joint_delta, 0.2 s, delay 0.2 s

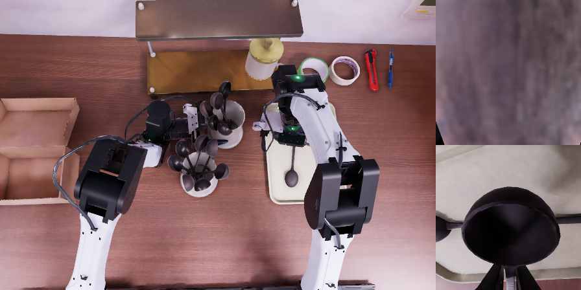R joints 5 133 109 -77 19 -66, 409 -259 64, -14 -33 -93, 96 -28 -4, 12. L joints -18 149 78 61 67 9, 451 -55 50, 9 -99 -6, -100 -9 0, 84. Camera 150 2 864, 29 -5 -96, -1 -100 5

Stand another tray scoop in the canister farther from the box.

R500473507496498499488 L496499494507496498486
